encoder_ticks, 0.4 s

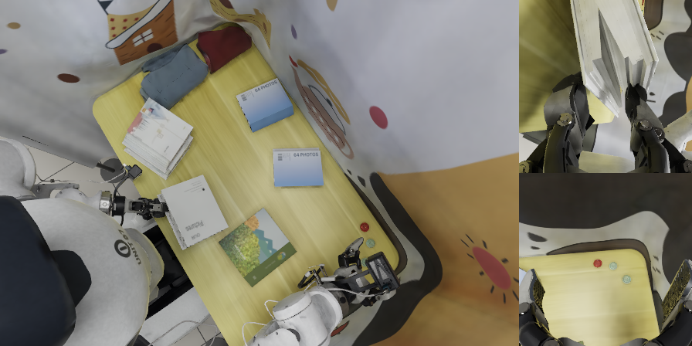R joints -69 -64 88 -121 -73 18 69, 530 -308 302, 88 -7 -47, -8 -100 0, 120. L joints 147 -72 -76 -117 10 -20 -8, 142 107 78, 77 -52 -38, 31 -21 93, 33. Camera 348 -95 1086, 9 13 -99, 84 -54 0
1258,1316,3045,674,1220,2257,2831,120,3725,1228,1181,722,2158,1819,1957,33

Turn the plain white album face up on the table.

1258,1316,3045,674,1220,2257,2831,120,3725,1230,1181,724,2157,1818,1952,34
